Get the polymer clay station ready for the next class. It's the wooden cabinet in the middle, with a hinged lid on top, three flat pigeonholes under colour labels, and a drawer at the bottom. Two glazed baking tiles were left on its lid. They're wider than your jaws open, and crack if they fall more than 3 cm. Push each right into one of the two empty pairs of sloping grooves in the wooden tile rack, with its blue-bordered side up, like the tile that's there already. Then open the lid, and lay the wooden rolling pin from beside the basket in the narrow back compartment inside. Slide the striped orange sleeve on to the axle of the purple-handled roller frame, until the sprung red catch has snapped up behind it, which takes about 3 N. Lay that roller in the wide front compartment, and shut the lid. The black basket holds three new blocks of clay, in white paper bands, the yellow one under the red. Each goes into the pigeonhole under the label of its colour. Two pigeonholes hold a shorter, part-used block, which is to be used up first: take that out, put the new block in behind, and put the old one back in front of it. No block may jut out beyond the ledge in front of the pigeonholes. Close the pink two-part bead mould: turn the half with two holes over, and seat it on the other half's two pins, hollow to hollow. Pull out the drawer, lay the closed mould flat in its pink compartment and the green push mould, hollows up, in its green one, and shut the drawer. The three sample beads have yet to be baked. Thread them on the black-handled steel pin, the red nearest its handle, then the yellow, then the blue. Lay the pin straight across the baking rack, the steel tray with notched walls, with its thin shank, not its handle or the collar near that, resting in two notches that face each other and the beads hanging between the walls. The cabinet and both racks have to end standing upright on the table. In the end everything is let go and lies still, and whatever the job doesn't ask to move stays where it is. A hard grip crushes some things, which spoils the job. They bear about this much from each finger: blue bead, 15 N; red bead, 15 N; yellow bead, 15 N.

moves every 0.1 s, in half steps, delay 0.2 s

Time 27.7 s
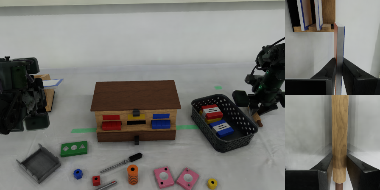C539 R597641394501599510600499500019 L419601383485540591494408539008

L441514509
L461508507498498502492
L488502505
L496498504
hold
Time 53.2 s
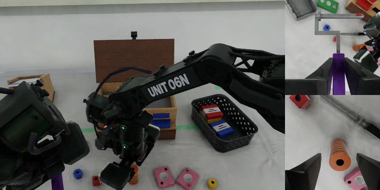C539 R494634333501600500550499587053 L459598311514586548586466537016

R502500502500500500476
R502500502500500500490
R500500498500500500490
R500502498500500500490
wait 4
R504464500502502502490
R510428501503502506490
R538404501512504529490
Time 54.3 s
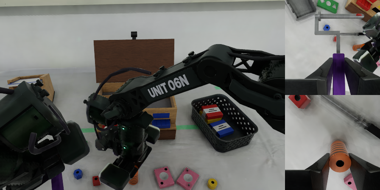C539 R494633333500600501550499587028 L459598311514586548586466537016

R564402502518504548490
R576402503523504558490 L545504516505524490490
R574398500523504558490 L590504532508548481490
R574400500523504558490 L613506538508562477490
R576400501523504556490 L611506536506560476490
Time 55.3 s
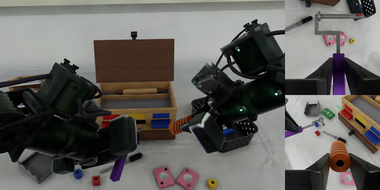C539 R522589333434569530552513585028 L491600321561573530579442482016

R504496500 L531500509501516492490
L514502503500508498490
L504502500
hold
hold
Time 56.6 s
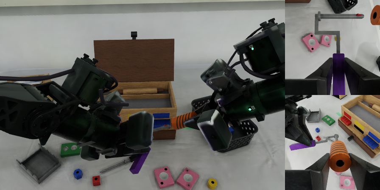C539 R523588334431565531551513585028 L501601324571568519570436468016

R483514507
R481516508
R477522510
R471524512
R469528513
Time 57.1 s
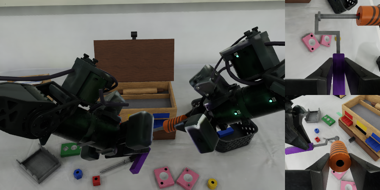C539 R518592335431565531551513585028 L501601325571568519570436468016

R469526515
R469526513
R473522512
R475516510
R483512507
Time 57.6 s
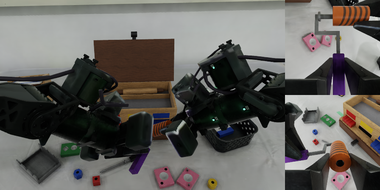C539 R511599338431565531551513585028 L501601325571568519570436468016

R489506507
R494502503
hold
hold
hold
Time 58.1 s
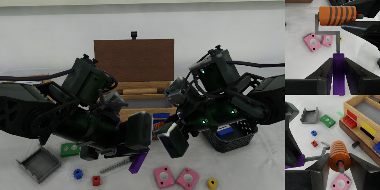C539 R508601340431565531551513585028 L500601325570568520571437469016

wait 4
R498498500500500502514
R500500500498500502512
R500498500500500500509
hold
hold
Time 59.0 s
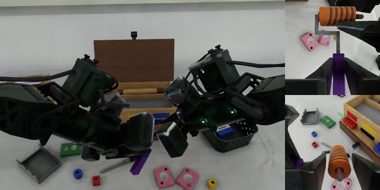C539 R508601340431565531551513585038 L501601324571568518569436468016

hold
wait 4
R523478490
R546458478
R573456486495510494500
R589464498491518489500
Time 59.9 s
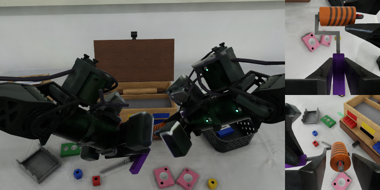C539 R511598339431565531551514585038 L501601324571568519570436468016

R600490529487530483508
R600512551486536477508
R597534567484538475509 L488500541513520509490
R590542574482536476505 L477502584527540516490
R581548579484534479507 L469500606534552521490
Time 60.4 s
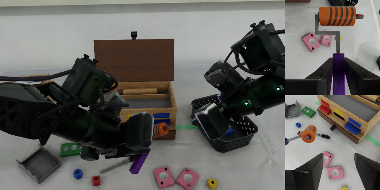C539 R533595343448577537569513571047 L500601326571568519570437466016

R579550581484534477505 L469500600532554523490
R575550579486534477507 L469498600530552523490
R575550579486534477505 L469498602530552523490
R566542568488530481506 L469500604532552523490
R559534555489526483500 L469506602532552523490
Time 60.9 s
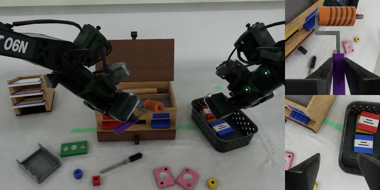C539 R553607362475590536588506546057 L493601351564576507553462425016

R541520538493518489500 L469514600530552523490
R528512525497512494500 L469518600530550523490
R513504511498506496500 L473526584525542518490
R506502505 L478528568521534514490
L488524543513522509490
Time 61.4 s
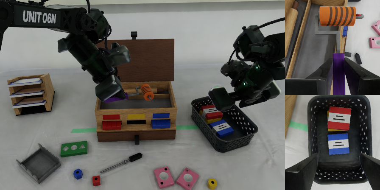C539 R564614372491594532595499531061 L485605378551586501514493401016

L492518525507512507490
L497510512504506502490
L500504504
hold
hold
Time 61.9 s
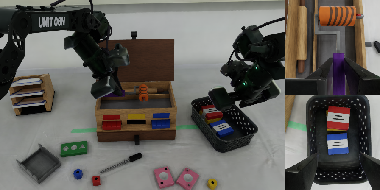C539 R564614372491594532595498531061 L483609384548588501503500400016

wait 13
R509530487490492497500 L516528503
R516558473482484494500 L530556507500498498490
R516554475484486497500 L526554504
R509534485490490499500 L518536502
R504512496 L510514503
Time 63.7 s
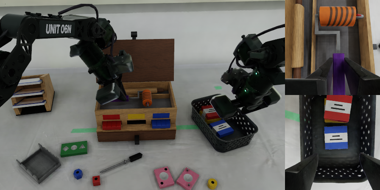C539 R567622369492597523593498537061 L487617384548588501503499400016

R500504498 L506510501
L502504500
hold
hold
hold
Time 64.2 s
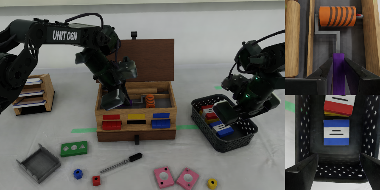C539 R568624368492597522592499539061 L489619385549587501503500400016

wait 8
R495534508 L502502498500500500514
R493570515 L502502500500500500511
R492570517 L500500500500500500509
R495552512
R497532508
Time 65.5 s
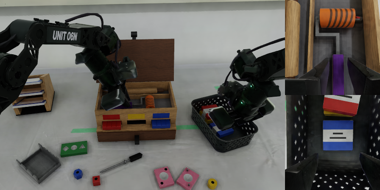C539 R566632370492597522592499539061 L489619385549587502503500400026

R499524508
R500514504 L482472498
R502508504 L466444495
R500502504502500498482 L469432507506488495500
R500502502500500500482 L483438515511478491500
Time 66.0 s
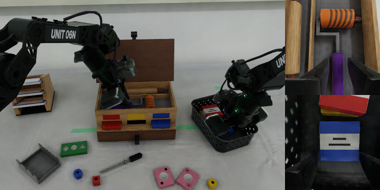C539 R566639372491597522592499539061 L487616385549587501504500400026

R500500500500500500489 L501448530517460483500
R500500500500500500490 L513452539520448478500
R502502500500500500490 L514456543522442474505
R500500502500500500490 L514452545524442474505
L514452543524442476505
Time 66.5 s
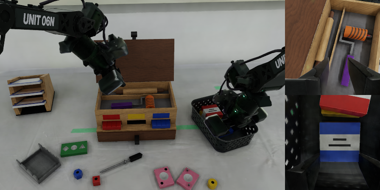C539 R565639372491597522592499539054 L485602391554580528534510407027

L514452543522442476500
L512454541522442476500
L510452543524442476500
L510454541524442476500
L509452541522442474500
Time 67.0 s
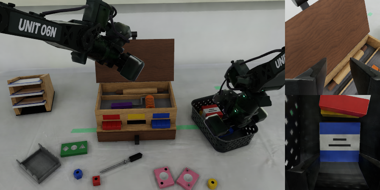C539 R566639372491597522592499539054 L489591402542560568577516438032

L510454541522444474506
L510454541522444476506
L507462533520450480505
L506468527516458483500
L504480518511472489500
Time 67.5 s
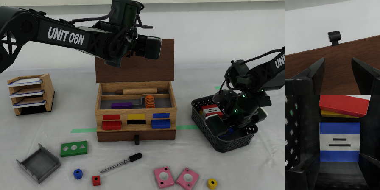C539 R565639372491597522592499539054 L492581413511538592599507486037

L503484512507484493500
L502496504502494496500
hold
hold
hold
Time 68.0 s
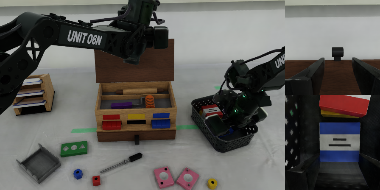C539 R565639372491597522592499539054 L493577417496531595600501504038

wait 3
L500506520
L501508540
L500508544
L499508538
L502504524
L503502514
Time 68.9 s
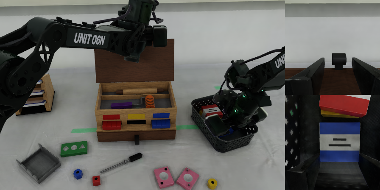C539 R565639372491597522592499539054 L493579424496531595600501504038

L501502506500500498495
L500498502502500498495
L498498502500500500494
L500500500500500500494
L500498500500500500494
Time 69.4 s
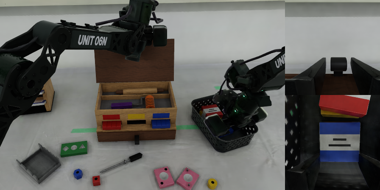C539 R565639372491597522592499539054 L493580426496531595600500504034

L502500500500502500494
L500498500500500500494
L500498500500500500494
L500498500500500500494
L502500500500500500494
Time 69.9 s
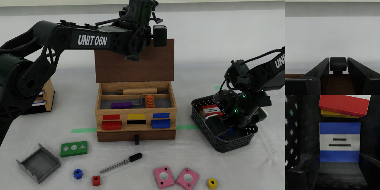C539 R565639372491597522592499539054 L493580426496531595600500504024

L500498500500500500494
L500500500500500500494
L500500500500500500495
L500500500500500500495
L503490466502500500507
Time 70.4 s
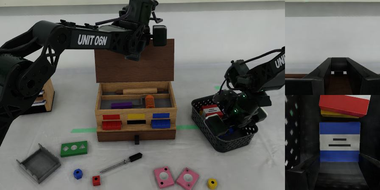C539 R565639372491597522592499539054 L493580426496531595600501504020

L504476430504500500500
L501476414506500501500
L500486412506500501500
L504498412506500499500
L503506414506500499500
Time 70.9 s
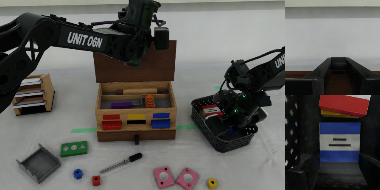C539 R565639372491597522592499539054 L493576413496528596600501504020

L503518414506500499500
L503528416
L503538422506498501500
L505548424
L504556432506500499500
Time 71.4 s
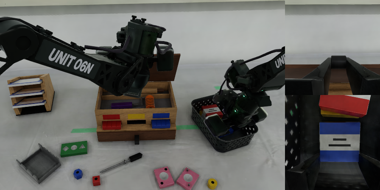C539 R565639372491597522592499539054 L494580390496523597600500504020

L503562438506500499500
L503570446
L504576452504500500500
L503582466506500499500
L502586474
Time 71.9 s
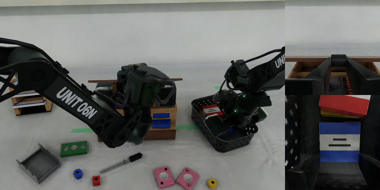C539 R565639372491597522592499539054 L495594376496518598600500504020

L501574486504500500500
L501564494504500500500
L500544500
L502528500
L500512502
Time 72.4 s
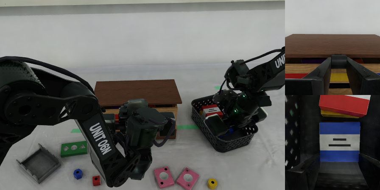C539 R566639372491597522592499539055 L495611370497514599600500504020

hold
hold
hold
hold
L498498500502500500520
L498498502502498500520
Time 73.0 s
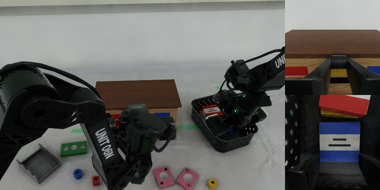C539 R566639372491597522592499539055 L495614370496514599600501504020

L498502500500500500513
hold
hold
hold
hold
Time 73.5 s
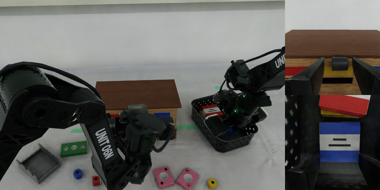C539 R566639372491597522592499539055 L495614370497514599600500503039

L500496472
L503494440
L515502437492500499505
L526506452484500499505
L553522487466500499516
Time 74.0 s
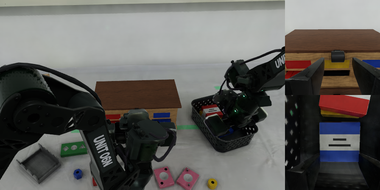C539 R566639372491597522592499539055 L496613363497514599600500503040

L575536513452502498514
L571536520454502498517
L557530515462502499510
L539520509476502500508
L524514504484500499500
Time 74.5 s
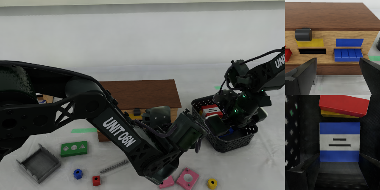C539 R566639372491597522592499539055 L509620362496544590600501504062

L512506501492500497500
L504502500
hold
hold
hold
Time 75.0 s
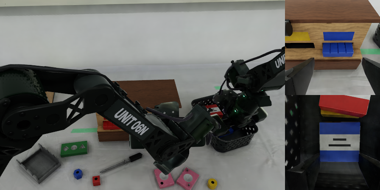C539 R566639372491597522592499539055 L514623363497553585600501504067

hold
L502512520
L503520538500498502500
L501524538
L500516528
L501512514
L501508510
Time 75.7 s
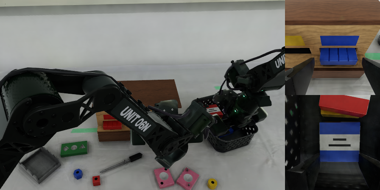C539 R566639372491597522592499539055 L514626369495553585600501505067

L502502504500500500476
L500502500500500500476
L500500500500500500485
L500500500500500500489
L500500500500500500489
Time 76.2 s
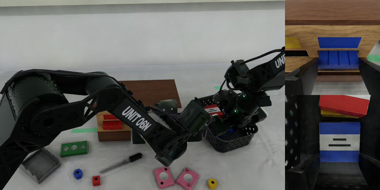C539 R566639372491597522592499539055 L514628370496553585600501505055

L500500500500500500489
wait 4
R500464498 L500500478
R500430498 L502498458
R487400493500504500490 L483496438
R475390484 L459494436
R452394472500510500490 L434492432
R439402463500514500490 L420488429498500498490
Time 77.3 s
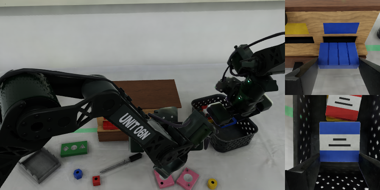C539 R563622370492597521593500537055 L510627360495553585600502504055

R416436453498520500490 L414486428
R404466448498522500490 L418486429
R394506455498522500490 L431490440
R395534459498522500490 L440492449
R396554473498520500490 L461494466
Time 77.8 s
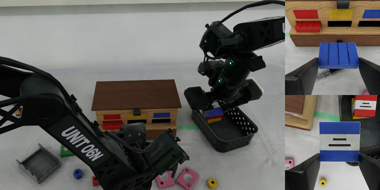C539 R545608360496598521597499525055 L492623344496554584600501504055

R395560483500518500490 L476496478
R412558496498516500490 L491496491
R425548508500514502490 L494498497
R451532512500508502490
R469520507500504500490
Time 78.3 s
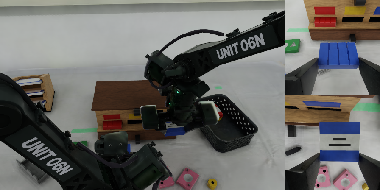C539 R520622355500598520600498509055 L485622338496553584600501504055

R486508505
R496504502
hold
hold
hold
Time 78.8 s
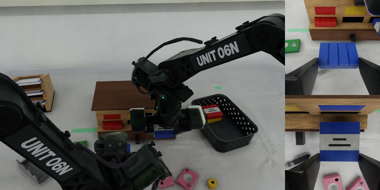C539 R515625357500598521600499507055 L485621338496553584600501505055

R499506506
R501516512
R501512516
R498506518
R498500520
R498500522
R498500522
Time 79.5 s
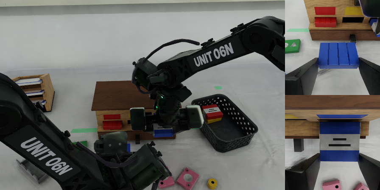C539 R515627360500598521600499506055 L485621338496553584600501505055

R498500522502500500490
R501500516
R499500510
R499500506
hold
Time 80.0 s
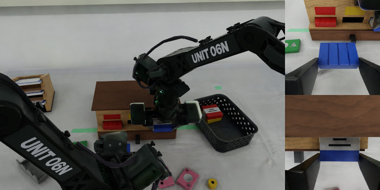C539 R515628365500598521600499506055 L485621338496553584600501505055

hold
hold
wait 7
R498500498500500500514
R500500500500500500511
R500500500500500500508
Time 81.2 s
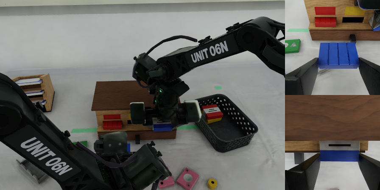C539 R514628366500598521600499506056 L485621338496553584600501505055

hold
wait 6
R504476482
R507454464
R544456476504496502500
R582474499504494504500
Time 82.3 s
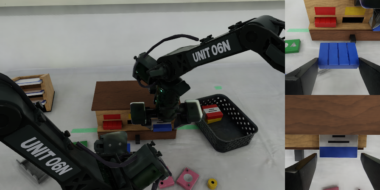C539 R515625363500598521600498506065 L485621338496553584600501505055

R602482523506492505500 L544504522498500500490
R602482531508492505500 L586510546
R601482541510492503500 L607510557
R601482545510490503500 L604512553
R596480548512490501500 L588510546498502500490
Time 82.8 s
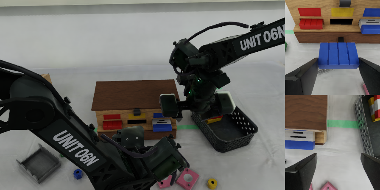C539 R539618367496596527599501512065 L498623345496554584600500505055

R590482550512490499500 L573508538
R570484546512492499500 L548506526
R557488541508494499500 L531504515
R533492531506496499500 L514502505
R520494524 L504500504
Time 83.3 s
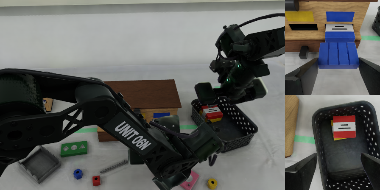C539 R558614378494594534598499518065 L514626353496555583600500504055

R505498510
R500498504
hold
hold
hold
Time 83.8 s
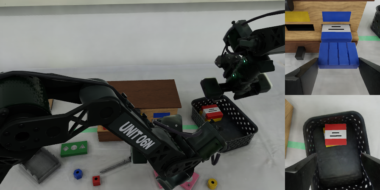C539 R561614382494593536598499519065 L515626354496555583600500504055

hold
L499500512
L498502526
L497502532500498502490
L497504532
L500502528
L500502526
L500504522
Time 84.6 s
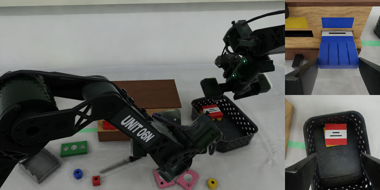C539 R561614382494593536598499519065 L514627360495555583600501505055

L500504520
L498500520
L498500520
L498502520
L498500524
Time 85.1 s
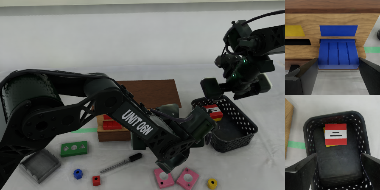C539 R561614382494593536598499519065 L514627365495555583600501505055

L498500524502500500490
L498500522
L501498514
L499500510
L500500504
